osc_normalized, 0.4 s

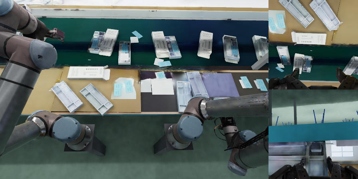R 214 -632 52, 100 -7 -4, 7 100 5, 55. L 375 367 436, 50 0 -86, -2 100 -1, 88. Camera -175 -5 930, 49 -3 -87, -1 -100 2

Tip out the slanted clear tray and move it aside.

[0.061, 0.001, 0.071, -0.005, -0.004, -0.005, 0.66, 0.000, 0.000, 0.000, 0.000, 0.000, 0.000, -1.00]
